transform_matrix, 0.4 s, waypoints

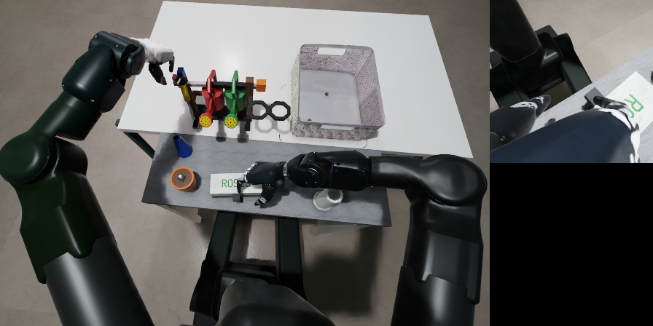R 304 73 99, -59 30 -75, 49 87 -4, 53, tips -15 73 175, -17 143 183, -23 96 122, -42 99 120, -60 102 115. L 597 348 233, 2 9 -100, 99 -11 1, 41, tips -4 93 170, -6 151 180, 4 105 117, 24 109 118, 42 111 116. Camera 171 60 717, 36 6 -93, 13 -99 -1
right matrix: -0.638 0.495 -0.590 0.304 0.394 0.868 0.302 0.073 0.662 -0.040 -0.749 0.099; gripper: 0.053; thumb: -0.015 0.073 0.175; index: -0.017 0.143 0.183; middle: -0.023 0.096 0.122; ring: -0.042 0.099 0.120; little: -0.060 0.102 0.115
left matrix: 0.108 0.994 0.021 0.597 0.989 -0.110 0.094 0.348 0.096 0.011 -0.995 0.233; gripper: 0.041; thumb: -0.004 0.093 0.170; index: -0.006 0.151 0.180; middle: 0.004 0.105 0.117; ring: 0.024 0.109 0.118; little: 0.042 0.111 0.116

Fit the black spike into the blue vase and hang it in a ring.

right matrix: -0.638 0.493 -0.591 0.303 0.391 0.869 0.302 0.073 0.663 -0.038 -0.748 0.100; gripper: 0.060
left matrix: 0.148 0.987 -0.068 0.504 0.915 -0.163 -0.370 0.352 -0.376 -0.007 -0.927 0.149; gripper: 0.058; thumb: -0.004 0.090 0.170; index: -0.007 0.155 0.180
